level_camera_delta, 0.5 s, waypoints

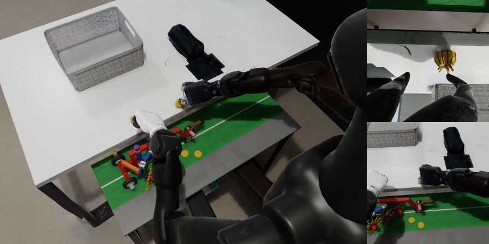R 16 840 665, -39 70 59, -83 1 -56, 55, tips 1 78 170, -1 147 184, -14 93 121, -32 100 124, -51 106 119. L -128 822 499, -39 91 10, -13 -16 98, 41, tips -4 93 164, -5 155 169, 12 111 112, 28 109 113, 48 110 110. Camera 882, 0 84 55, 100 0 0

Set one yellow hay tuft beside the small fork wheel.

R500500500501500500505t500500500 L498510528500545551519t500495501i500505500m500500500r500500500l500500500
